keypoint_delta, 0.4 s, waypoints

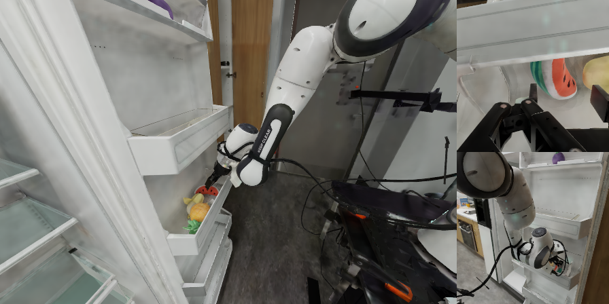R -95 444 547, -46 86 23, -47 -2 -88, 60. Camera 521, -1 45 89, 100 3 0

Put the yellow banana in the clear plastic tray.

R543477470432476478471469473
